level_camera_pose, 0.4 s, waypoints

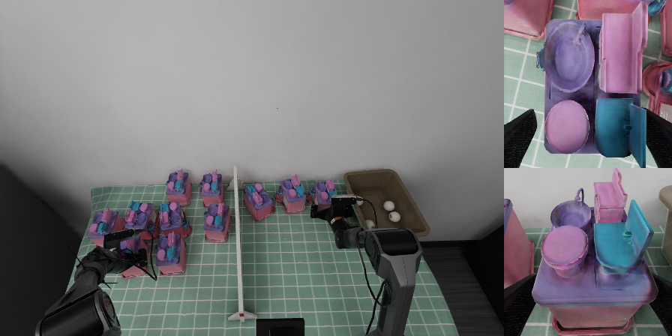R 287 866 566, -2 46 89, 100 0 2, 99. L -413 850 330, -10 93 36, 97 1 26, 99. Camera 919, 0 75 66, 100 1 0
R572716392498546589600500502099 L397712333490593536597501526099

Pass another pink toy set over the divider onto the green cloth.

R572717392498546589600500502100 L397712333490593536597501524100
